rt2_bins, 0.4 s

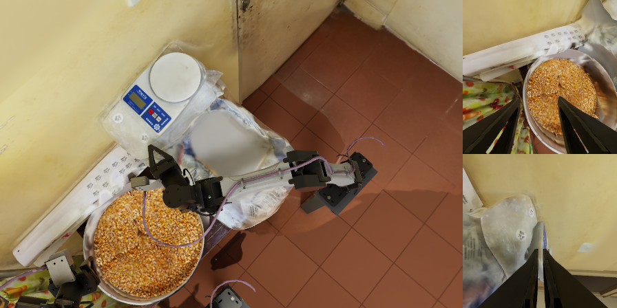R 441 86 299, 98 -17 -6, 6 -2 100, 6. L 360 435 239, 53 -36 -77, -40 -90 14, 54. Camera 91 108 1303, 18 -16 -97, -70 -71 -2

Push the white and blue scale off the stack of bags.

0 153 127 128 127 127 113 255 128 128 128 128 128 128 101
